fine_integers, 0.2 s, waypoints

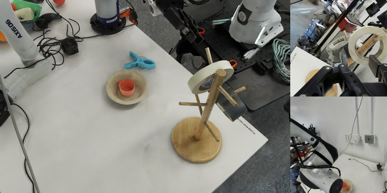R 370 117 287, -4 98 -21, 77 16 62, 42. Camera 761 551 823, -26 -50 -83, -88 47 0
37049,11750,28729,-8491,-19025,-15096,4174

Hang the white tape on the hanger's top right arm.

done
